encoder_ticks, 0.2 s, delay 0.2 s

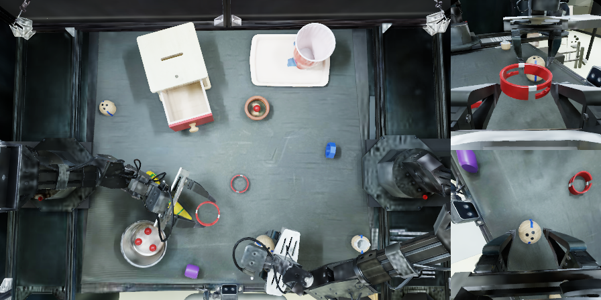R joints 35 13 22 -26 44 71, -191 -96 48, 12 36 -93, 95 -31 0, 62. L joints -1 14 58 25 -67 -7, -95 51 103, -42 -90 -14, -91 42 0, 57. Camera 3 -6 849, 8 1 -100, 0 -100 -1
2446,2196,2303,1752,2545,2861,62,2033,2207,2705,2337,1286,1963,57

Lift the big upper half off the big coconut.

2447,2196,2302,1754,2546,2860,7,2033,2207,2705,2337,1286,1963,16
